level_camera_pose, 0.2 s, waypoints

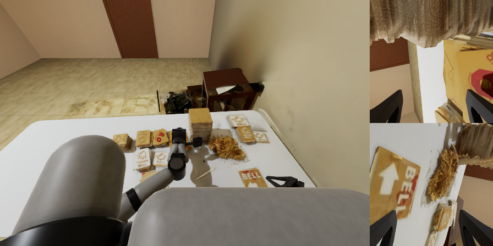R 324 521 173, -53 50 68, -31 -87 39, 59. L -28 542 438, 0 43 90, 0 90 -43, 60. Base. Camera 603, 0 72 69, 100 0 0
R581630293447550568469413539059 L493636360500543590500590457060 B500500500

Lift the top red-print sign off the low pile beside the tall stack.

R581630294447550568469413539060 L493637360500543590500590457060 B499500501
